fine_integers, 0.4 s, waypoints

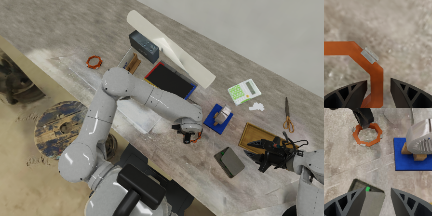R 401 -272 206, 1 58 -82, 100 -2 0, 29. L 354 -8 18, 0 0 -100, -48 88 0, 36. Camera 119 -26 954, 28 20 -94, 57 -82 0
40084,-27218,20605,-18912,-18504,-6032,2938,35403,-846,1835,-7734,30446,-12,3552

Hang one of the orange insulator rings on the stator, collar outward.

40068,-27200,20597,-18907,-18514,-6053,2982,35418,-910,1790,-7755,30428,-32,0
